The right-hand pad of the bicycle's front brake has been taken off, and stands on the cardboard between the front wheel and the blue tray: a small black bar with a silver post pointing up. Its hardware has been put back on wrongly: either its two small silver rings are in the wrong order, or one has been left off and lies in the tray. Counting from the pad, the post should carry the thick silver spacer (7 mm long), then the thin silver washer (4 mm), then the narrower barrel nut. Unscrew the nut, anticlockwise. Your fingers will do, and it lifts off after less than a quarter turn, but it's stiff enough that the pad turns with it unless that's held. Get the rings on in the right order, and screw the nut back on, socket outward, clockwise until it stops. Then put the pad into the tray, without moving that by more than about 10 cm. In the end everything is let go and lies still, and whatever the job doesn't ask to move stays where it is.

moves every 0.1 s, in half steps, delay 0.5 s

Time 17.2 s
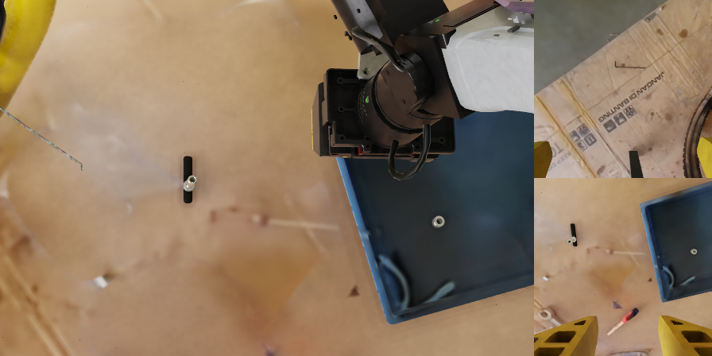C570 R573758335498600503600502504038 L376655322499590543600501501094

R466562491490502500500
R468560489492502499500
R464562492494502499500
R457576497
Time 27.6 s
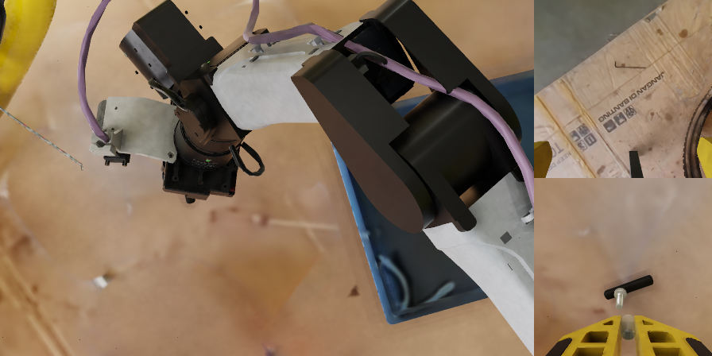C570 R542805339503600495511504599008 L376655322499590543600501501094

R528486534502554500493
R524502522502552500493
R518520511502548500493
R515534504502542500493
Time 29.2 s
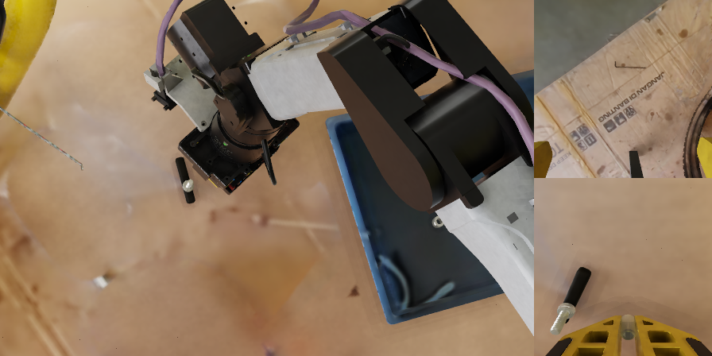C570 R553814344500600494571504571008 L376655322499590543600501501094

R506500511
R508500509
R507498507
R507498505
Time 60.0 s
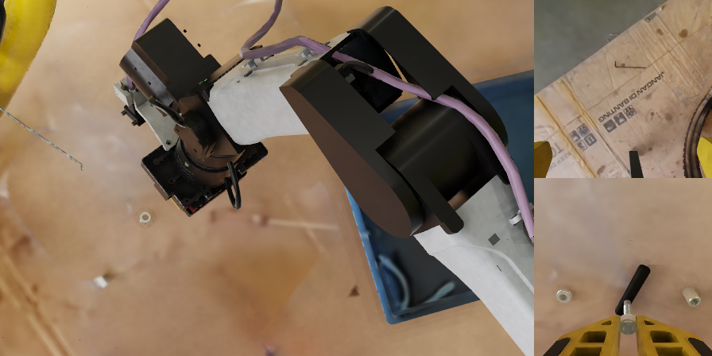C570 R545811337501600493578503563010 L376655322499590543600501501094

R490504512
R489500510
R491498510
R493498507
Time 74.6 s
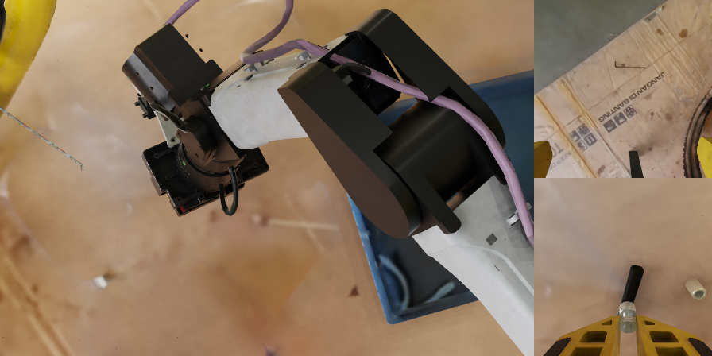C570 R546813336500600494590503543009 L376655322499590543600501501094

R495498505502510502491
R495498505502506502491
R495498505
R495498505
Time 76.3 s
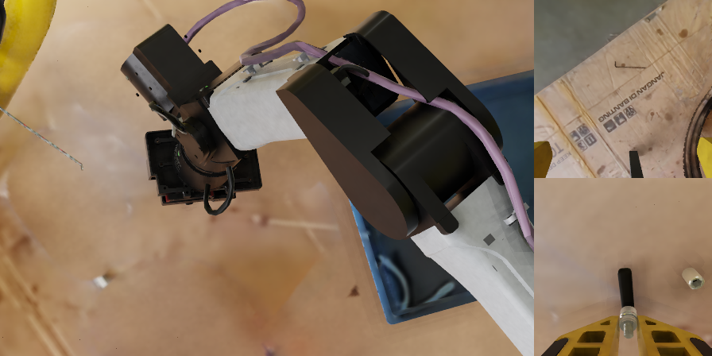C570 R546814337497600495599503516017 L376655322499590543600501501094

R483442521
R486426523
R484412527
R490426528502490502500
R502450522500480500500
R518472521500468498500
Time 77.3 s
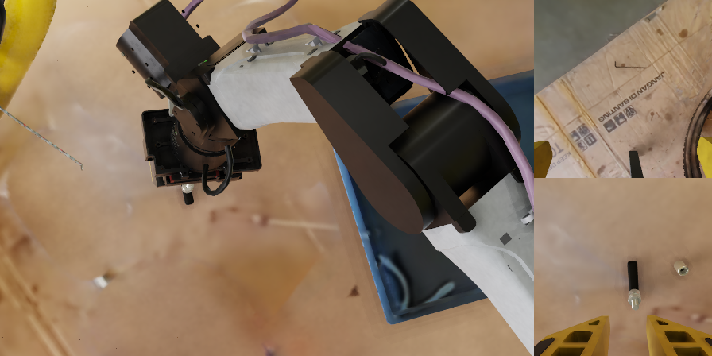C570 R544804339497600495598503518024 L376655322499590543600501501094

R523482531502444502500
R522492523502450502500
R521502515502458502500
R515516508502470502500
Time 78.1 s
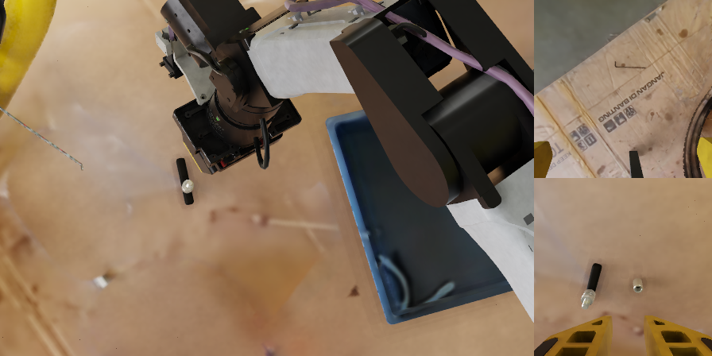C570 R551804345500600493585504553020 L376655322499590543600501501094

R508526499
R505524503
R503524506
R503526504
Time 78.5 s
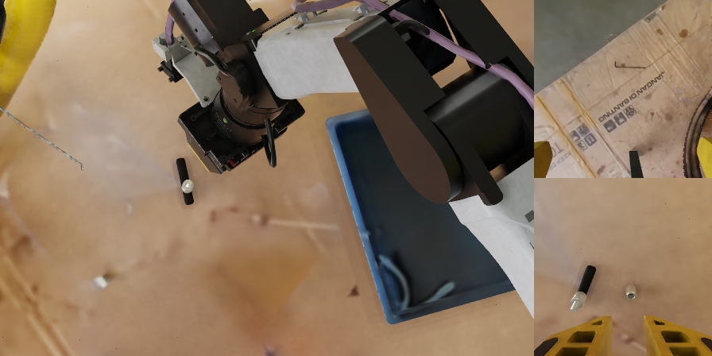C570 R552806346500600494578504562020 L376655322499590543600501501094

R504522501
R506518501
R506512501
R504510501
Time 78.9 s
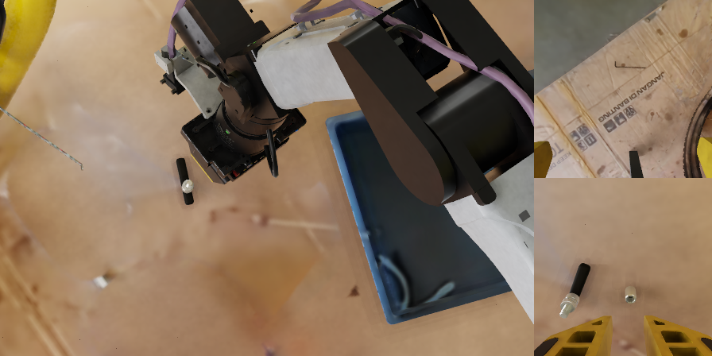C570 R553810345500600494578504563020 L376655322499590543600501501094

R504508501
R504508501
R504508501
R504506501
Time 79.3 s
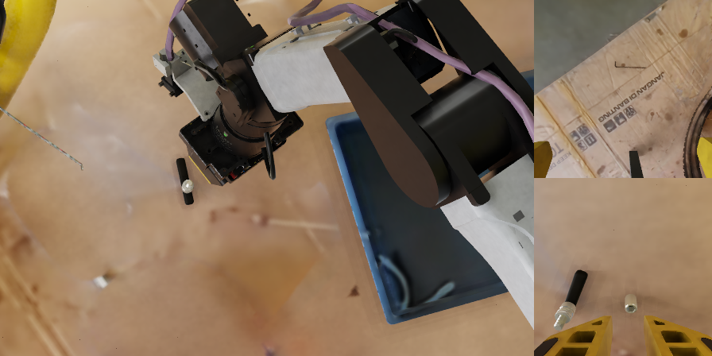C570 R553812345500600494578504563020 L376655322499590543600501501094

hold
hold
hold
hold
R498506500
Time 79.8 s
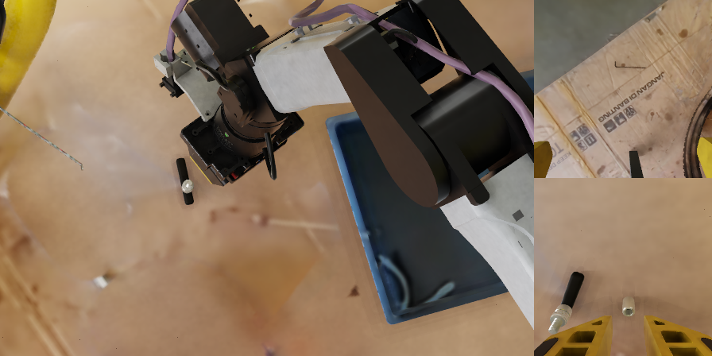C570 R554813345500600494577504563020 L376655322499590543600501501094

R498512500
R500512498
R501516496
R501516496
R500516498
R499514496
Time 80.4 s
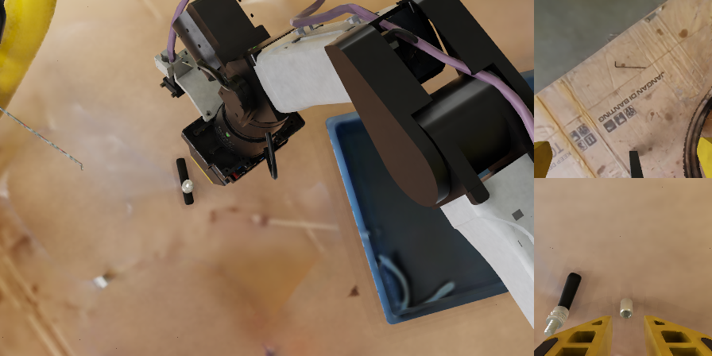C570 R554813346500600495577504564020 L376655322499590543600501501094

R500510498
R498506498
hold
hold
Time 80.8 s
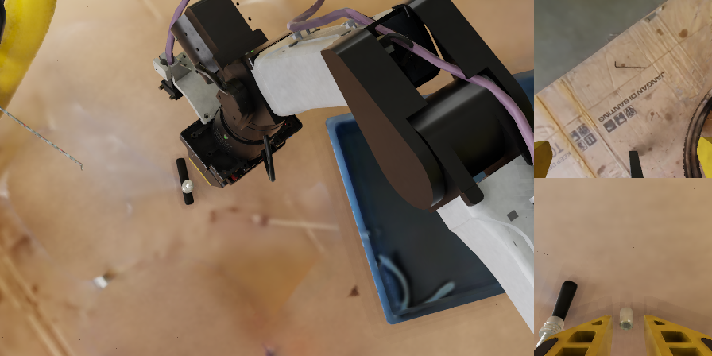C570 R554816346500600495577504564020 L376655322499590543600501501094

hold
R500500498498502500480
R500500498498502500480
R499502496498500500492
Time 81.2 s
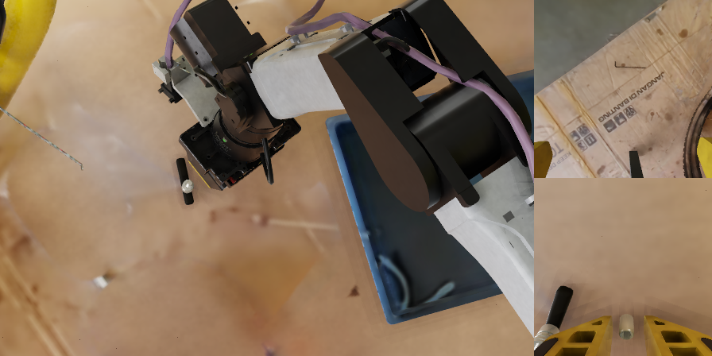C570 R554817346500600494577504564020 L376655322499590543600501501094

R509506490497500496491
R507504493497502496491
R507502493499502496491
R499482506499494496491
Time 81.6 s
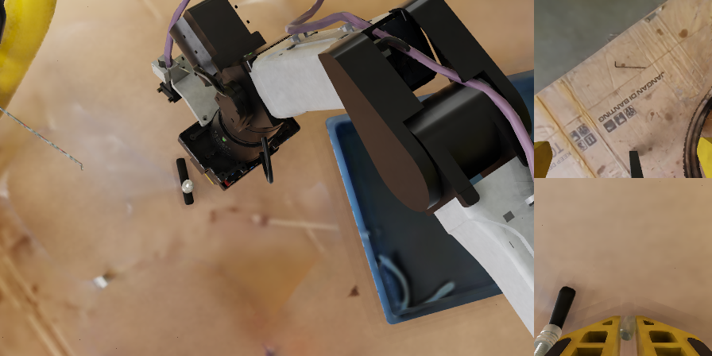C570 R553817346499600495577504564009 L376655322499590543600501501094

R491460520499486496491
R493446519499474496491
R488432522500462500491
R482418525503454504490
R477406530505450507491
R464414526508446509490
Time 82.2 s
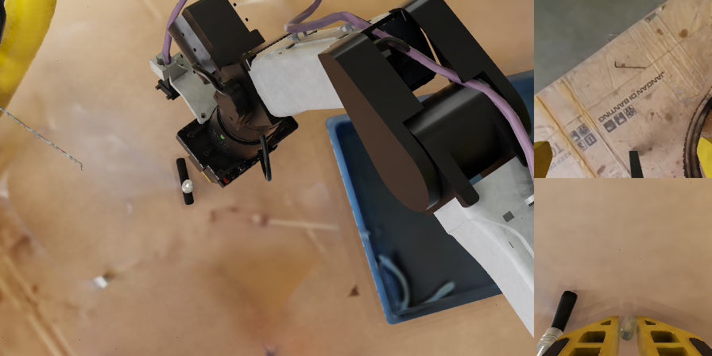C570 R553817346499600494577504564010 L376655322499590543600501501094

R456430515507444507491
R449450498505444507492
R444462483505442505492
R439464476503442506492
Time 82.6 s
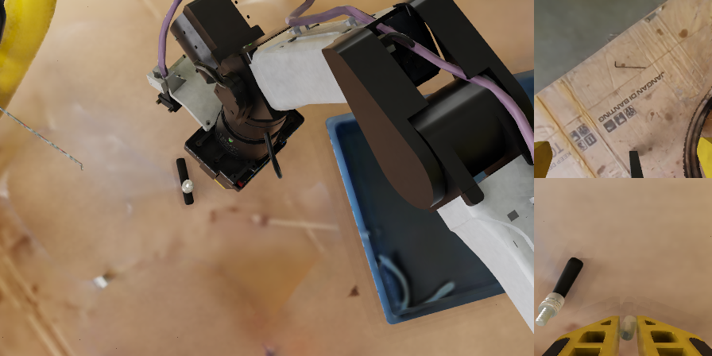C570 R555813344504599490566505575010 L376655322499590543600501501094

R437462484505446507492
R444460503508458509492
R457468509508466509492
R468474514508470509492
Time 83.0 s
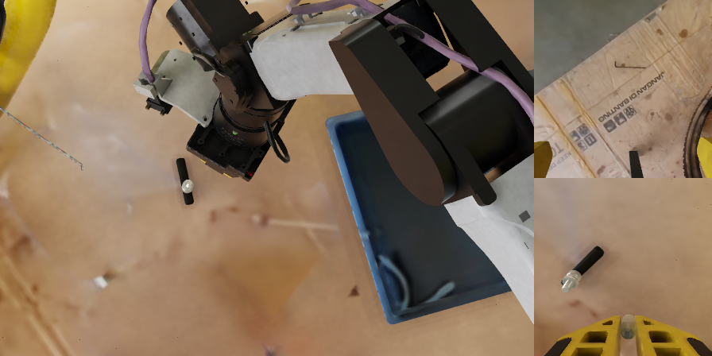C570 R552808344505600492546505589009 L376655322499590543600501501094

R472480513508472509492
R473482511508476509492
R475486508506480509493
R481490505505484507493
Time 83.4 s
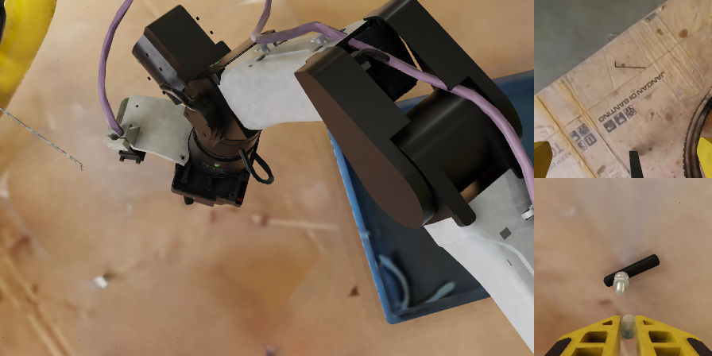C570 R547808338507599491526507596009 L376655322499590543600501501094

R484496503505484507493
R488498498503486506493
R488498498503488506493
R489498498503492504493
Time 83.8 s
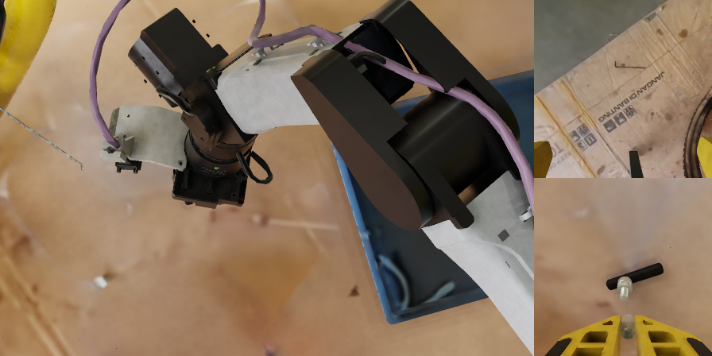C570 R545808337507600493514506599008 L376655322499590543600501501094

R489498496503494504493
R491498495501494504493
R491498495501496504493
R493496495
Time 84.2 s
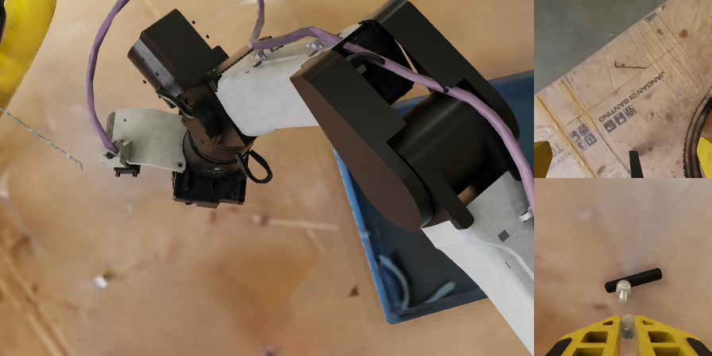C570 R545808338506600494508505600008 L376655322499590543600501501094

R493498495
R493496495
R485474507
R476452516
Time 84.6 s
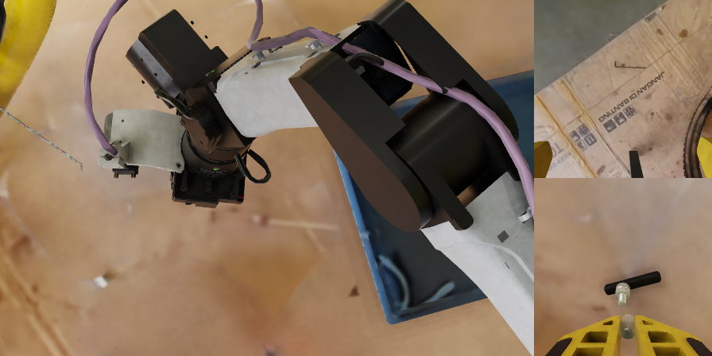C570 R544808338506600495507505600008 L376655322499590543600501501094

R480462512
R479470510503496504493
R476476512505496507493
R475480510505496507493
R477486508505496507493
R480490503505496507493
R482494501503496506493
R486496498503496506493
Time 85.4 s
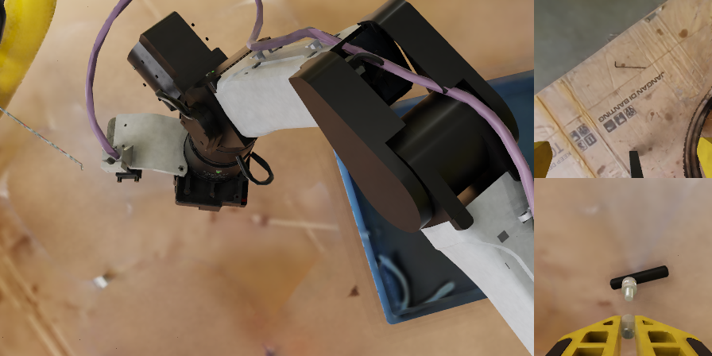C570 R545808337507599493507506600008 L376655322499590543600501501094

R488496498503496504493
R488496498
R489494498
R489494498
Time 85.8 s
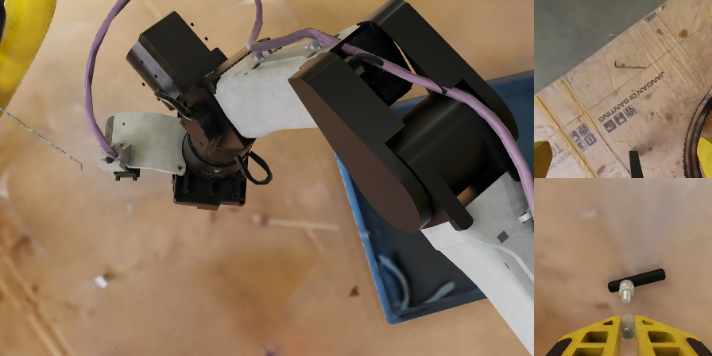C570 R545808337506600494507505600008 L376655322499590543600501501094

R491494497
R491494497
R491494497
R492494501
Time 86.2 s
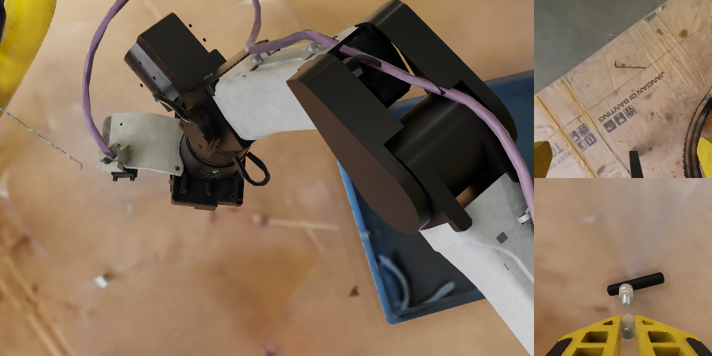C570 R544808337506600495506505600008 L376655322499590543600501501094

R491492506
R489492508
R491492506
R491492506
R491492506
R493492507
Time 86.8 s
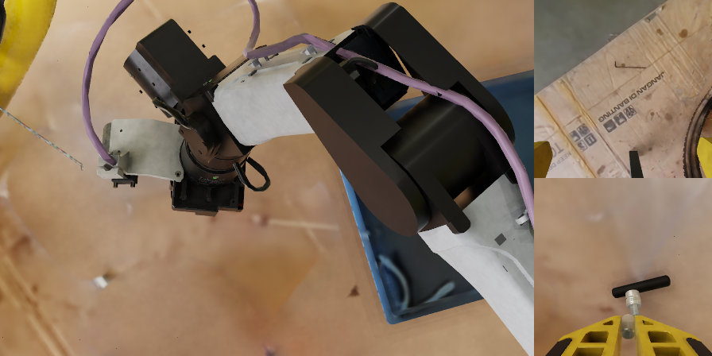C570 R544809336506600495505505600008 L376655322499590543600501501094

R493492507
R493492507
R493492507
R493492507
R495494505
R497496505
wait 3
R492476512
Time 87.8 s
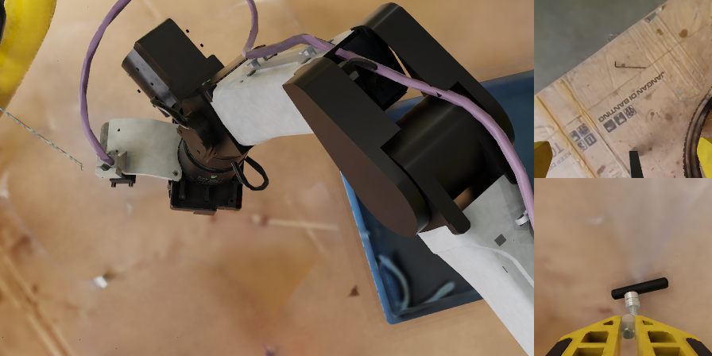C570 R544809336506600495505504600008 L376655322499590543600501501094

R486450523
R490450524498508500493
R498462523500516502493
R519486515498530500493
R542504509493542497493
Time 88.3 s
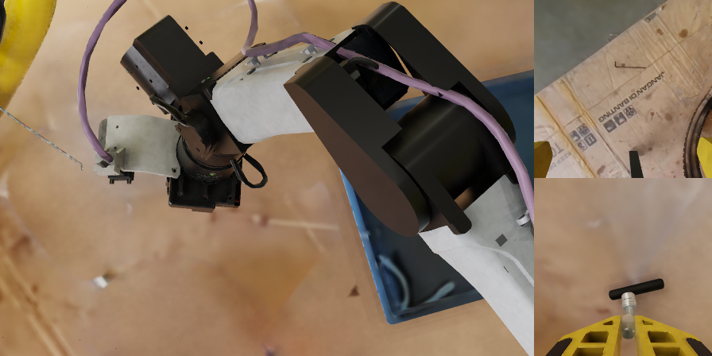C570 R543808337505600496505504600008 L376655322499590543600501501094

R555510511493552495493
R557512513493556495493
R553512511493558495493
R550512510495558495493
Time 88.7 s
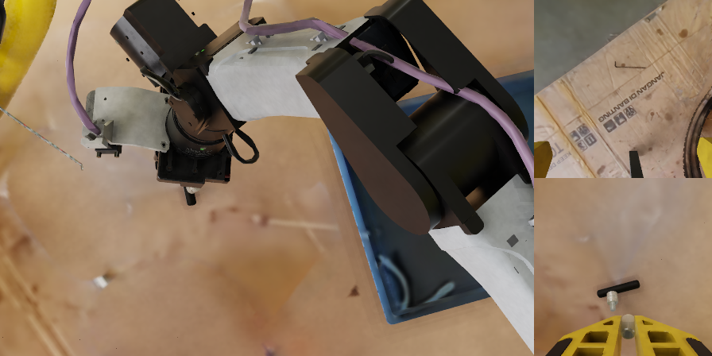C570 R539800341502600498506502600008 L376655322499590543600501501094

R547530500495556497493
R543548493495556497493
R537564482495552497493
R536578472493546497493
